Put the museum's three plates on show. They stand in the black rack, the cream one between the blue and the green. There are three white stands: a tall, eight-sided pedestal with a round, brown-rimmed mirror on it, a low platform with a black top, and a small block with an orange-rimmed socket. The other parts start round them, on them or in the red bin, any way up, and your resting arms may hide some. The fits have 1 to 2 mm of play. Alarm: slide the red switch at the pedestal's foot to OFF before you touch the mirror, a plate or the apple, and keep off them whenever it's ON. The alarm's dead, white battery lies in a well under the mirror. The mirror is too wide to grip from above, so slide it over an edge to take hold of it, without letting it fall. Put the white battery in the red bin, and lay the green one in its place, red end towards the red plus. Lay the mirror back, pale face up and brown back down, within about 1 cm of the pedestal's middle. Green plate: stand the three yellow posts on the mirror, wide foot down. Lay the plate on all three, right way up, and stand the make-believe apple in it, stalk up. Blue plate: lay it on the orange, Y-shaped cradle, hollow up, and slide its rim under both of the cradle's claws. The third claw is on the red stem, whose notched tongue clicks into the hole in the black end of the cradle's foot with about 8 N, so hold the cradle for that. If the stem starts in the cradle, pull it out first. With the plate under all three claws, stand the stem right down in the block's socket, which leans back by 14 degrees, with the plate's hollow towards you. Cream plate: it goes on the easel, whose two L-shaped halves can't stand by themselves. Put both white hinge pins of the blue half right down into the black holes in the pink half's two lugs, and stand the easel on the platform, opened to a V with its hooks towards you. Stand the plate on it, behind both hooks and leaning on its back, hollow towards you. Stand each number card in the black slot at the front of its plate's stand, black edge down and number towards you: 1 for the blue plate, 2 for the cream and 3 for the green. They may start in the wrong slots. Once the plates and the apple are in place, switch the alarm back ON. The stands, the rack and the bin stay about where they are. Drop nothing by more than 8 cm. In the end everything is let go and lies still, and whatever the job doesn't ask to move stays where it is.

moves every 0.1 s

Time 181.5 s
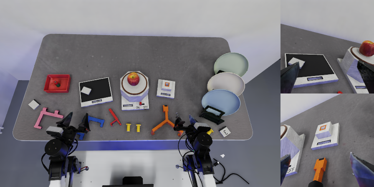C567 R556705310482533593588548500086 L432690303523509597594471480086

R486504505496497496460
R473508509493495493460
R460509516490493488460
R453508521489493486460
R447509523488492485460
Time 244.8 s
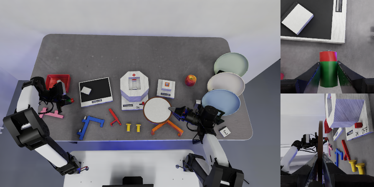C567 R537692313411517543513598489006 L406719332546587515531500405024

L556478519501476499490
L560476521501473498490
L559477521501471499490
L558478521500470499490
L557477522500470499490
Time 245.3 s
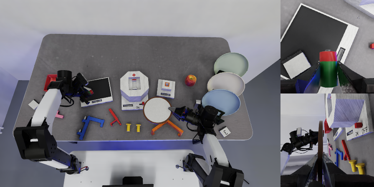C567 R537692313411517543513598489006 L436708340538587531563500423024

L557477522501470498490
L558476522502470498490
L559479522502469498490
L560485522501469498490
L560496519500468498490
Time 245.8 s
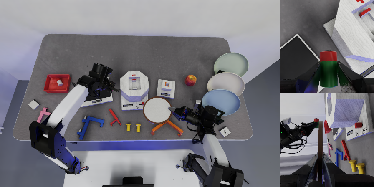C567 R537692313411517543513598489006 L467699349523587544589499454023

L560502518501468499490
L558510517501468499490
L557515517501469499490
L544515514501474499490
L532514510502479500490
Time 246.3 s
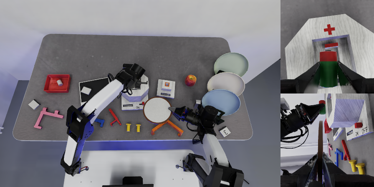C567 R537692313411517543513598489006 L495704355506587548600498492023

L514507508502486501490
L503503506503492501490
L497501505503496501490
L498500506503498501490
L499498506503498500490
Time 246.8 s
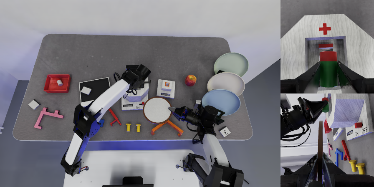C567 R537692313411517543513598489006 L498706356502588548600499500023

L499498506503498500490
L500499505
L500500503
hold
hold
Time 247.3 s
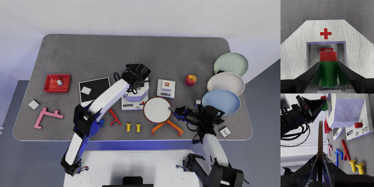C567 R537692313411517543513598489006 L497705357501586551600498501023

hold
hold
hold
L499504500
L499507500
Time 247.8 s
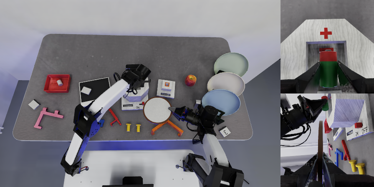C567 R537692313411517543513598489006 L497706357501586550600499501023

L499512500
L500513501
L500514501
L501513501
L501507501
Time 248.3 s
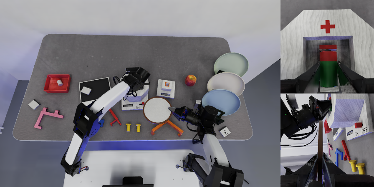C567 R537692313411517543513598489006 L497713357500586550600499501023

L501502500
L501502500
L501502500
L501502499
L501502499
L501502500
hold
L501502500499501500514
L501502500499501500510
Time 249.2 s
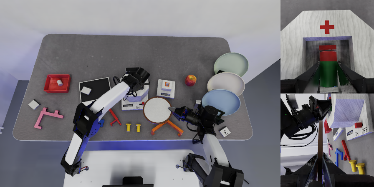C567 R537692313411517543513598489006 L497713357501586551600498501028

L501502499499500500508
L497502499
L497488491
L497475483
R494501514 L485465470501502501500
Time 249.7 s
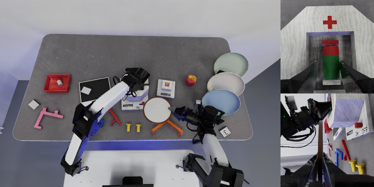C567 R536692313411517542513598489006 L496710354500588548600500501032

R487503527 L475457464506505499500
R482503542501502499494 L460462461509509498500
R479502549502504500494 L452469462510511498500
R478502553502504500494 L448472462511512498500
R478502553501504500494 L450471462511513497500
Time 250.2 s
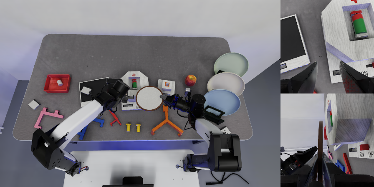C567 R526695332411517543513598488006 L474697332508582556599499487032

R479503552501504500494 L450471461511513497500
R478504551501504500494 L450472461511513498500
R479506550501503500494 L449473459511514498500
R479507548501503500494 L449474458510514499500
R488516531 L458478464508512499500
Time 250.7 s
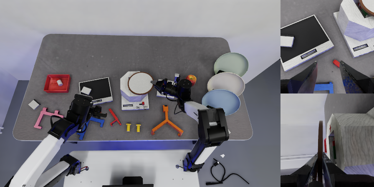C567 R515698354412517545513598489006 L449687312521573565595499470032

R495523514 L468484470506511500500
R500523505 L485491482504508500500
R501518503 L497494491502505500500
R501514502 L502495497502503500500
R502513501497502500494 L502494498
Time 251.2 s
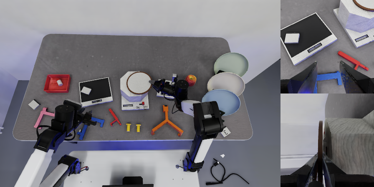C567 R514703356412514545512599493006 L442685306525572565593501463032

R502512501496503499494 L502494499503501499500
R502512501496503499494 L502494499
R502512501496503499494 L501495500
R502512501496503499494 L501497500
R502511501496503499494 L501498500
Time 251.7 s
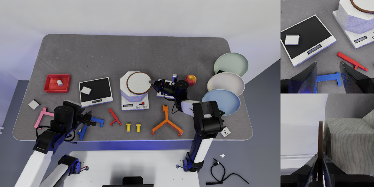C567 R514703356412514545512599492006 L443684306526570566593501463032

R502510501497502499494
R502509501497502499494
R502507501498502499494
R501505501
R501504501
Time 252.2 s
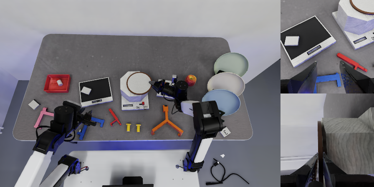C567 R514705356412515546512599490007 L443684306526570567593501463032

R501502501
R501501501
hold
hold
hold
R501500501500500500522
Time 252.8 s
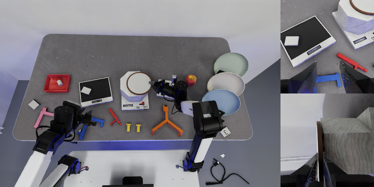C567 R514706357413517547513599489009 L443684306526570567593501463032

R501500501500500500522
R498495499502498501517
R497489497504496502500
R508487490504496502500
R521488483502497501500
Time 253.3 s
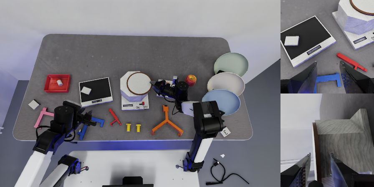C567 R517707356414518548513598487028 L443684306526570567593501463032

R522491485502497495500
R514494489501495490500
R509498491500494487500
R510498492500495486500
R507498495500495483500
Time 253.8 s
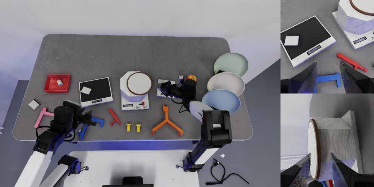C567 R524706352416532544530595488028 L443684306526570567593501463032

R502498499501494481500
R500499501501494479500
R499500500500494479500
R500500502500492471500
R501499504499491463500
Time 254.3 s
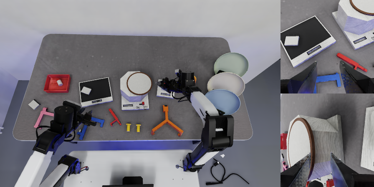C567 R525707354431562538565576494028 L443684306526570567593501463032

R502501503499490459500
R504504500498490458500
R505504500498492463500
R504501500498493469500
R504500500499497483500
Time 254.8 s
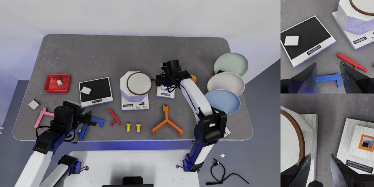C567 R526711354470590531595529506028 L443684306526570567593501463032

R502500499499499494500
R501498501
R499497502
R498496502
R498496502
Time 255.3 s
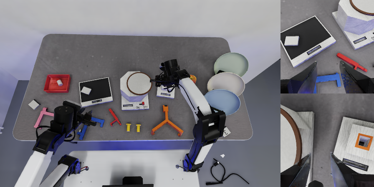C567 R527711354474591531596526507028 L443684306526570567593501463032

R498498501
R499498501
R499499500
hold
hold
hold
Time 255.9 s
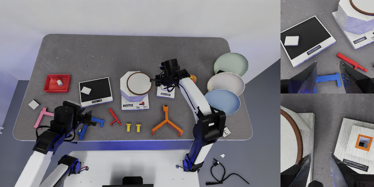C567 R527710354473591531596526506028 L443684306526570567593501463032

R495501499500500500472
R491502498500500500472
R488503498501500500484
R487504498
R488503499
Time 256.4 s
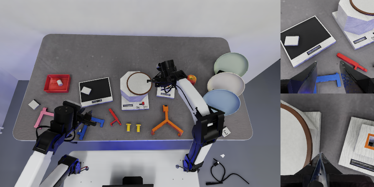C567 R522711353472591531596527507000 L443684306526570567593501463032

R487502500
R487502501
R486500502
R486499503
R484499502
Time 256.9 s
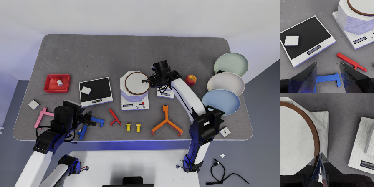C567 R516711353473591531596526506000 L443684306526570567593501463032

R485499502
R485500501
R491500500
R496500500
hold
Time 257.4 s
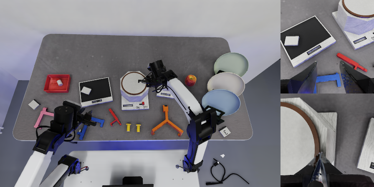C567 R512711353473591531596526506000 L443684306526570567593501463032

hold
R506487498 L492511510502500499537
R513474495 L485522520504500499537
R524469476506497497500 L478533531507501498524
R532471459512495495500 L474537539510502497506
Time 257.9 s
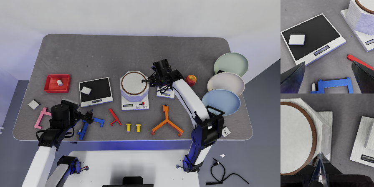C567 R518703348473590534596525509000 L435695313526567569594500465069

R534477450515494493500 L472540543512503497500
R534480451517494493500 L472538544513504498500
R534482450517494492500 L472536544514503498500
R534481449517493492500 L471536544514503498500
R534481449517493492500 L476528537513502498500
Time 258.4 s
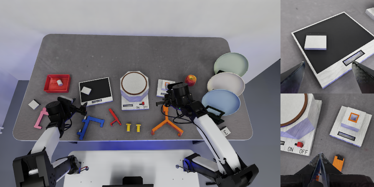C567 R535694323476581554596513523000 L420718331530556578594500465069

R534481449517493492500 L482519530511502499500
R528486458513495493500 L491507517508502500500
R522491466509496494500 L497500507504502500500
R513498482504498496500 L500497502
R506501493502499497500
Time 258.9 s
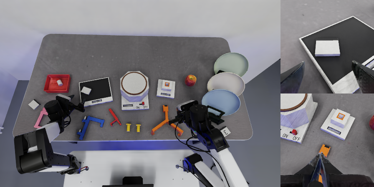C567 R546689309477572566595502531000 L417721337531549582593502463069

R502502499
hold
hold
hold
hold
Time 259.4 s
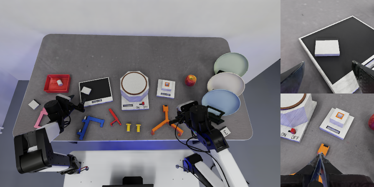C567 R546689308478572566595501531000 L417721337531549581593502463069

hold
L504508510
L507514519501500500500
L509515525
L507511526503498500500
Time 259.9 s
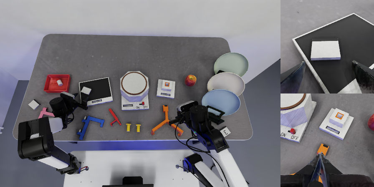C567 R546689308478571566595501531000 L419727343533549581592502462069

L506510524502498500500
L506509522
L503505513
L500501505
hold
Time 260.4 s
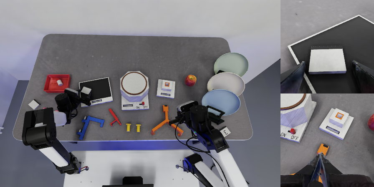C567 R546689308478571566595501531000 L421730350532549581593502462069

hold
L499500501501499500460
L499500501501499500460
L500500500500499500460
L500500500500499500460
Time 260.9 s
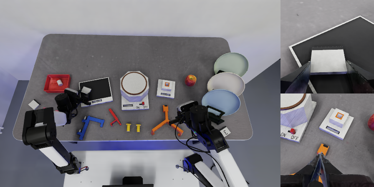C567 R546689308478571566595501531000 L421729350531548582593502463051

L500500500500500500460
L500500499500500500460
hold
hold
L500491500
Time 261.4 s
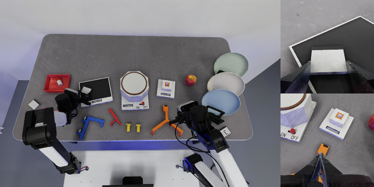C567 R546689308478571566595501531000 L421729350531548582593502463051

L500482500
L500476500
L500477500
L500487500
L500496500
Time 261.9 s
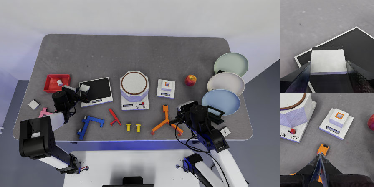C567 R546689308478571566595501531000 L421721350531548582593502463051

hold
hold
hold
L505494496491494497490
L510490490482489494490
L515487484473482491490
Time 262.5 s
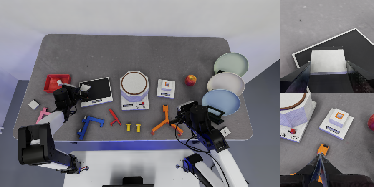C567 R546689308478571566595501531000 L424717348527557578596494471051

L517491478466478488490
L517496475463475487490
L518499472462475487490
L517502471463474487490
L518504471464473487490
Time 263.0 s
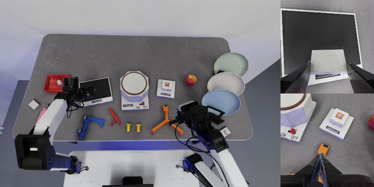C567 R546689308478571566595501531000 L434712340521586547594468516051

L519505472464473487490
L519505473464474487490
L520505473463475487490
L521505473463476488490
L522506475462477488490
